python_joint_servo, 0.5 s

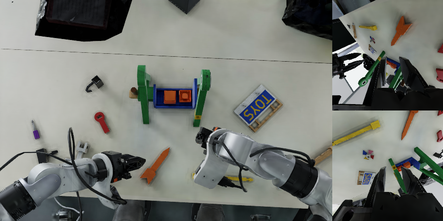R joints -80 -64 62 -26 -8 -5 75, 257 -63 122, 22 24 -95, 24 93 29, 32. L joints -32 98 -43 -38 44 -28 -12, 197 94 86, 30 -63 -72, 15 77 -61, 26. Camera 145 19 834, 24 2 -97, 10 -100 0
right.servo_j([-1.401, -1.121, 1.086, -0.456, -0.142, -0.095, 1.308])
right.gripper.move(0.032)
left.servo_j([-0.563, 1.711, -0.748, -0.670, 0.776, -0.481, -0.209])
left.gripper.move(0.026)

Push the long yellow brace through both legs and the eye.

right.servo_j([-1.209, -1.135, 0.974, -0.520, 0.191, 0.310, 1.081])
left.servo_j([-0.556, 1.712, -0.752, -0.674, 0.762, -0.477, -0.225])
left.gripper.move(0.028)
